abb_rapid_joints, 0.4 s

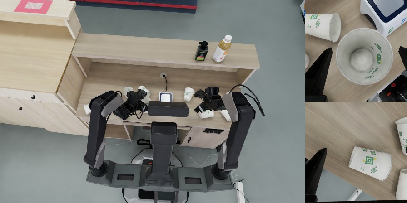R joints 10 105 -44 -13 1 -33, 373 -272 128, 44 13 -89, 58 -79 17, 106. L joints -29 116 -39 -49 -4 13, 380 94 139, 59 -49 -64, -63 -77 2, 90. Camera -142 45 1158, 46 0 -89, 2 -100 1
T_ROB_R: MoveAbsJ [10.2,105.3,-44.2,-12.7,1.0,-32.5], vmax, fine, tool0;
T_ROB_R: g_MoveTo 106.0;
T_ROB_L: MoveAbsJ [-29.1,115.7,-38.6,-48.9,-3.6,12.7], vmax, fine, tool0;
T_ROB_L: g_MoveTo 89.7;

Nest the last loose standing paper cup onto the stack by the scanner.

T_ROB_L: MoveAbsJ [-29.1,113.3,-36.5,-48.7,-3.8,12.7], vmax, fine, tool0;
T_ROB_L: g_MoveTo 90.4;
